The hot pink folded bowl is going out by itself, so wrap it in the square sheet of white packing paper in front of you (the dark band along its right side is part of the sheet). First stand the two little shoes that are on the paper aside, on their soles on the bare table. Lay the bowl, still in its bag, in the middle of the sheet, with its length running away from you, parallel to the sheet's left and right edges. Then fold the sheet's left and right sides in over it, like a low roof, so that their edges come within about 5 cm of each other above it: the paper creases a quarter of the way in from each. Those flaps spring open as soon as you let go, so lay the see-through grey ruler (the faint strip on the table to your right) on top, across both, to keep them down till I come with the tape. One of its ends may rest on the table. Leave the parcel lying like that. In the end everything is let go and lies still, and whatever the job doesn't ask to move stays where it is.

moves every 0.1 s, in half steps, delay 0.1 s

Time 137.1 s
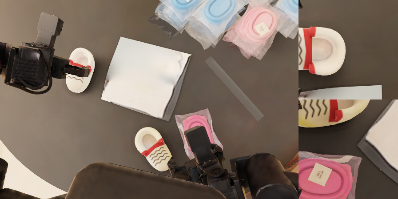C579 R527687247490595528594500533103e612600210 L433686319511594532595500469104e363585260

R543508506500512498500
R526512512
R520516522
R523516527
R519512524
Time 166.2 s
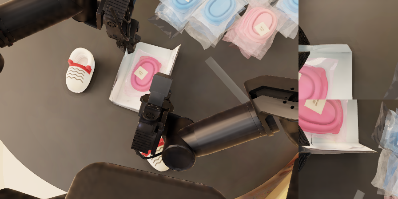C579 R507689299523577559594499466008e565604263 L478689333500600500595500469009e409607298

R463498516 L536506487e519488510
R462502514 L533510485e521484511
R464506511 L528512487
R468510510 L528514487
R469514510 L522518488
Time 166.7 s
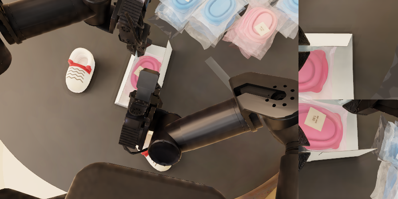C579 R499690302522577560594499466008e558606264 L487690331500600500595500469009e414606300

R471518509 L516520492
R475520506e487532491 L509518494e509492504
R479520505e491536488 L505514495e507488504
R484522504 L501510498
R487520505 L504510499
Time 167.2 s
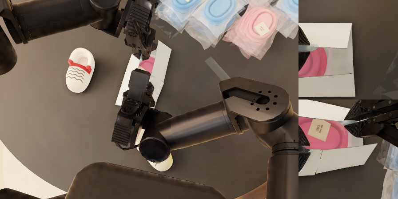C579 R494695304522577560594499467008e555612263 L490694329500600500595500469009e417606300

R490510502 L511512495500500500526
R494500501 L517512494500500500526
R496496501 L518512491500500500536
R495494503e508516490 L518512491500500500523
R495494503e510518489 L515512492500500500527e517496504
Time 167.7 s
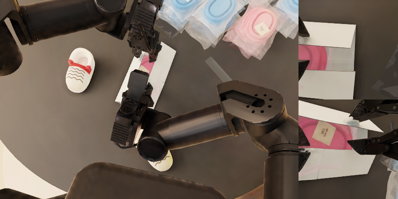C579 R493698304522577560594499467008e554615261 L493696329500600500595500469039e420607300

R496496501 L515514492498500500519e517494504
R496496501 L508512498500502502512
R496496501 L506512500
R498496500 L501514498
Re508514490 L500510498
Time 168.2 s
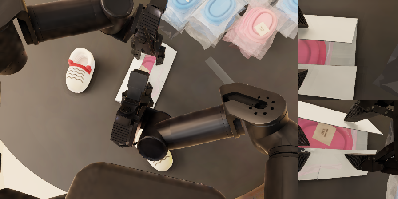C579 R493698304522577560594500466008e555617260 L495699328500600500595500469061e423607301

Re508514490 L500510498
L500512498
L500514498
L499514496
L501508496
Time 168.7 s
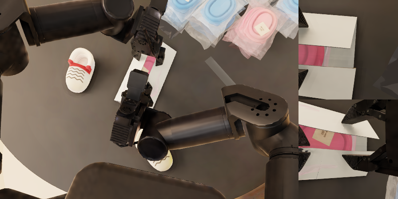C579 R492697304521577560594500467008e556618259 L495701328500600501595500469061e423608301

L501504496
hold
hold
hold
hold
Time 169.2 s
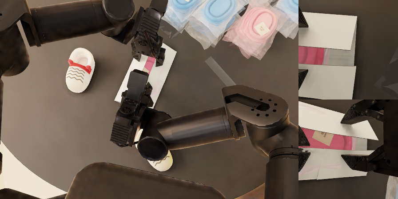C579 R492697304522577560594500467008e556619259 L495702328500600500595500469061e423608301

hold
hold
hold
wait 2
R498500500502500500514
R500500500502500500511
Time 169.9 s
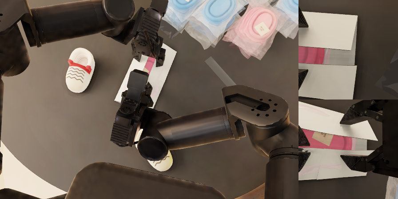C579 R493697304522577560594500466009e556619259 L496702327500600500595500469061e424608301

R500500500500500500508
hold
hold
hold
hold
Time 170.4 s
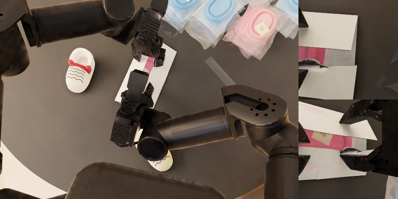C579 R493697304522576561594500466017e555617260 L495702327500600500595500469061e424608301

R504462491
R510422481
R532424488506494499500
R559458487505498497500
R574484481
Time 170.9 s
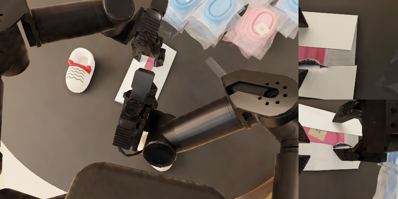C579 R497687301521577561594501466017e556603265 L495702327500600500595500469061e424608301

R575484485
R574488483
R568490483
R571496486493486498505e588464465
R574498489487472497505e607438452
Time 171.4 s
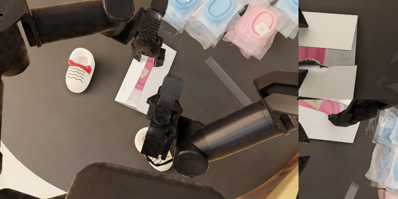C579 R514684297520577561595500469018e570595262 L495702327500600500595500469061e424608301

R559496495491484498500
R555492498493482498507
R558502493489470497506
R584498497488470495509
R581496500487470497507
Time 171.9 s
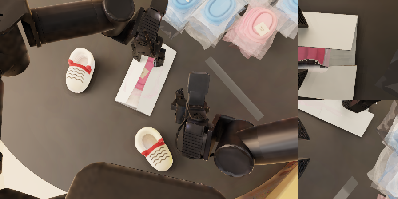C579 R528685294506583556600497494027e590580251 L495702327500600500595500469061e424608301

R582496500486470495509
R583496503490470494507e542440431
R584496505490470494509e535452435
R583498503489470497507
R582498506488470495509
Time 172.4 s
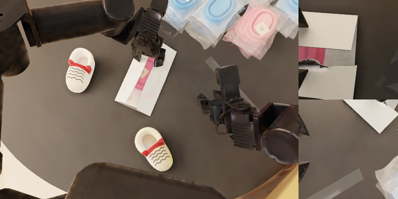C579 R545686291492590544597497525039e601564235 L495702327500600500595500469061e424608301

R585500503488470495507
R583498503488468495509e512484468
R585500501488470495507e515496469
R579504502489474497509
R573506502491476496506
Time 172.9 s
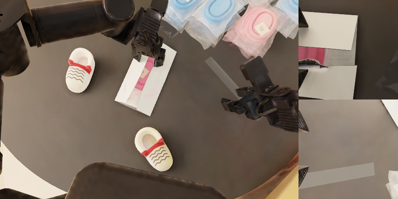C579 R564686290483594529584499554051e603558228 L495702327500600500595500469061e424608301

R556506500493484496500
R544510501495494495500e514520488
R540514502e517528485
R530514503498502499500
R525512500
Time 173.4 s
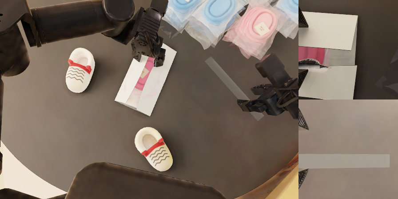C579 R576689290483596522579500562055e605560226 L495702327500600500595500469061e424608301

R522510498
R518510497498502499500e509516494
R516510498e509518494
R511508501
R513506501
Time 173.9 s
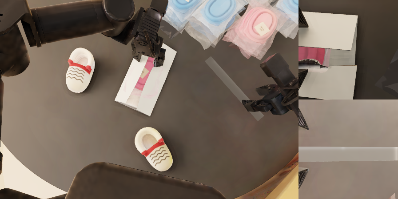C579 R581691290485597521579500561055e606562225 L495702327500600500595500469061e424608301

R515506500498500499500
R512506499
R506506499
R501504498
hold
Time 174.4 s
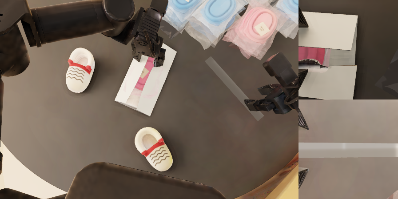C579 R583691291485597520579500561055e606563226 L495702327500600500595500469061e424608301

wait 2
R496530507
R490558517
R488550511
R492544502498500500494
R499544502500500500494
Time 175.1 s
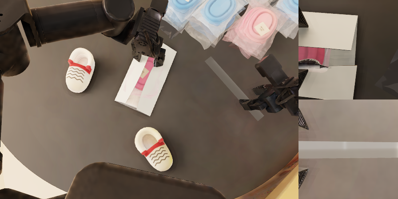C579 R582700293485597520579500561055e604568231 L495702327500600500595500469061e424608301

R498540499500500500492e503534505
R499528496500500500495e504528501
R498516500500500502495
R500510502
R499506502500500500489
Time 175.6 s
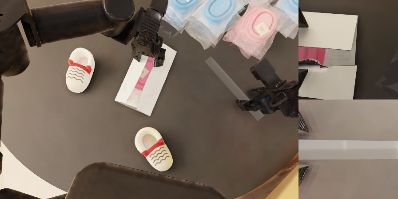C579 R582707292485597519579500561046e604574233 L495702327500600500595500469061e424608301

R497502503500500500490
R499502502500500500488
R500500500500500500488
R502500500500500500488
R504502499502500500488
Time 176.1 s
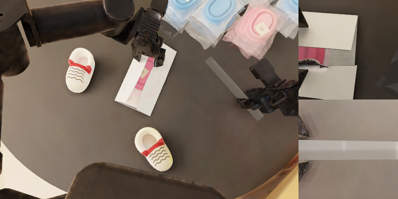C579 R581707293484597519579501562032e604574233 L495702327500600500595500469061e424608301

R504500499501500498490
R503498497500502500494
R503500497500502500494
R501492498500500500494
R501484498500500500504
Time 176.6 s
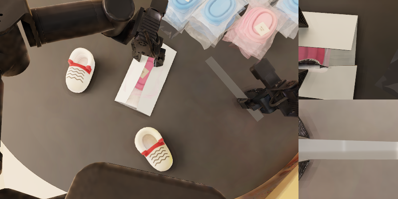C579 R581707293485597520579500561030e604573232 L495702327500600500595500469061e424608301

R500446502
R500412502
R499432511
R501472510e506494484
Re506508492
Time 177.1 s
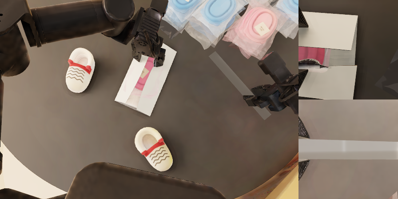C579 R582695293485597520579500561030e606566228 L495702327500600500595500469061e424608301

R496500499
R494498501
R496500499
hold
hold
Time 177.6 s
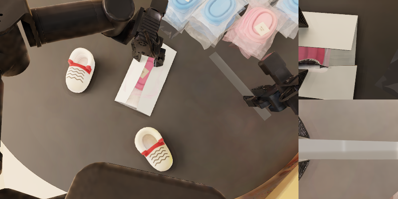C579 R581695292485597520579500561030e606567227 L495702327500600500595500469061e424608301

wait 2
R473498490500488502500
R443496479502478501500
R434494476503476503500
R434494478503474503500
R434494478503474503500
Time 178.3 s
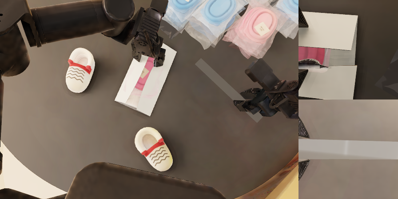C579 R571694289481596519570500572030e606567227 L495702327500600500595500469061e424608301

R434494478501474504500e500504502
R435496479501474504500e501508504
R427496481503474505500
R433498480503476505500
R432498491503478503500
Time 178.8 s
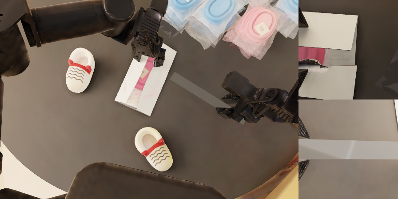C579 R555693284473595516552500586030e605567229 L495702327500600500595500469061e424608301

R430500499503480503500
R431500503501482506500
R435504511501490506500
R433504519503496505500e484528533
R430504524503498505500e484532533
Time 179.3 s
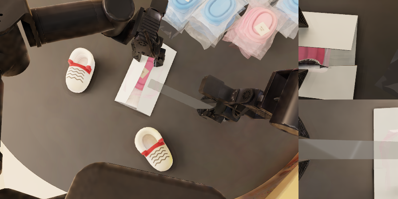C579 R538693284468594514540500592030e601569237 L495702327500600500595500469061e424608301

R429506529501500506500
R432506534501500506500
R433506538503498505500
R455506526
R453506525501500504500e483528521
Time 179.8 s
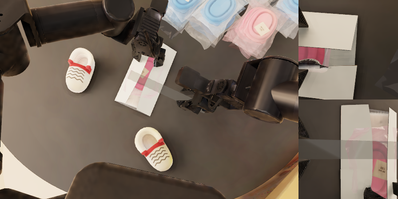C579 R522694292463592516539500592030e594575246 L495702327500600500595500469061e424608301

R444506533501502506500e477534524
R429504537504500507500
R453504525
R462516520501500504500
R461528524
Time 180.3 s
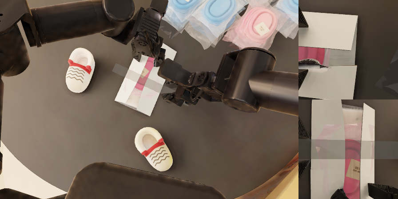C579 R509696298460590518539500592030e588581252 L495702327500600500595500469061e424608301

R472532513
R488528503e495532503
R500518502500500502518e503522497
R498506500500500502518
R502502501502500500515
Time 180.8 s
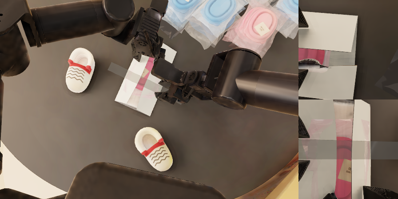C579 R504701300458589518539500592037e585587255 L495702327500600500595500469061e424608301

R504502501500500498506
hold
hold
hold
hold
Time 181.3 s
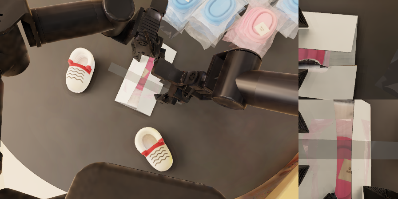C579 R505701300458589518539500592047e585586255 L495702327500600500595500469061e424608301

R500478502
R500454502
R499440502
R499438504e519474485
R499462502e514488488
R495484503
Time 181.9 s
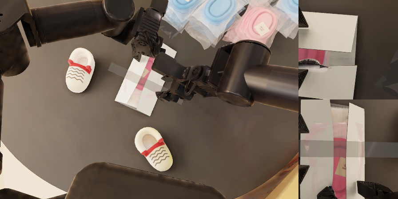C579 R505691301459590518539500592047e587581253 L495702327500600500595500469061e424608301

R497498497
R497498497
R498498499
hold
R527478485499500494514
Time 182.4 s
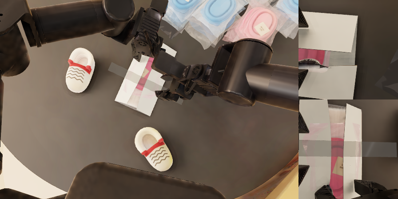C579 R505690301459589518539500592047e588579253 L495702327500600500595500469061e424608301

R556458469495500487514
R572444467494500483524
R573444469495500481518
R543464483497500488512e517476477
R514486497500500498505e510500489
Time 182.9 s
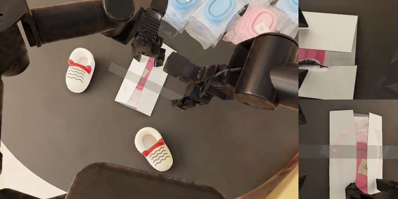C579 R519680293470594513540500592072e592570247 L495702327500600500595500469061e424608301

hold
hold
hold
hold
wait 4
L500488500
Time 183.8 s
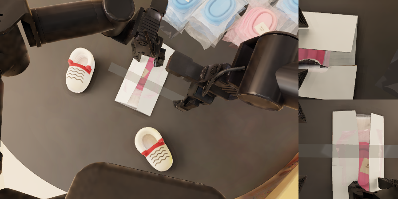C579 R519679293470594513540500592075e594570246 L495702327500600500595500469061e423608301

L500476500
L501468504
L500466506
L477442514500500500523
L456420522500500498523
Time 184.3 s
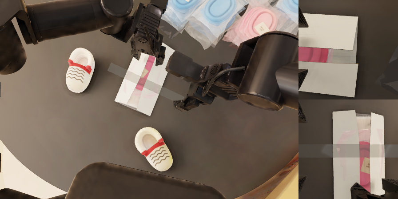C579 R519680293470594513540500592075e594570246 L494696327499600499595501468064e422606301

L468442527503498497518
L487476516504498499507
hold
hold
hold
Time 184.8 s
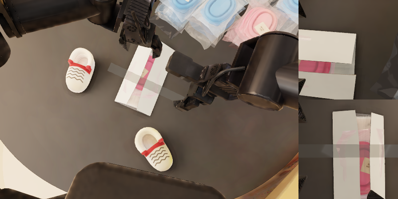C579 R519680293470594513540500592075e594570246 L489687330500600500595500469085e416601301

hold
hold
hold
hold
hold
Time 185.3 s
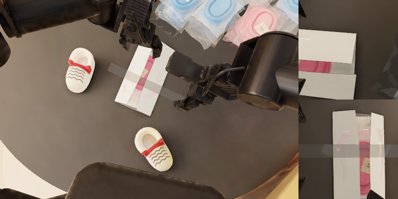C579 R519680293470594513540500592075e594570246 L490687330500600500595500469085e416601301

hold
hold
hold
hold
hold
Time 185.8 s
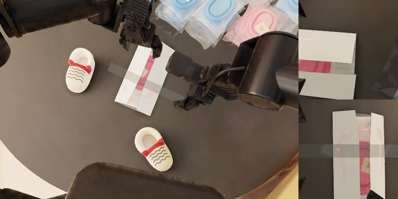C579 R519680293470594513540500592075e594570246 L490687330500600500595500469085e416601301

hold
hold
hold
hold
hold
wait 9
done
